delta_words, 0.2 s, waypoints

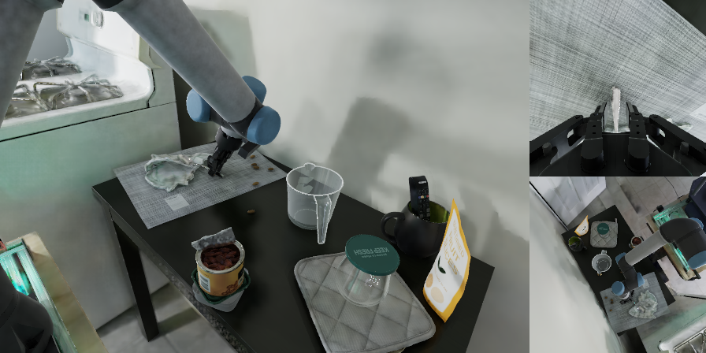R -126 476 786, -37 91 17, -43 0 -90, 28. Camera 503, 3 54 84, 100 -5 0

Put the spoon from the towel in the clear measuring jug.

R right 0 tipaway 0 close 28
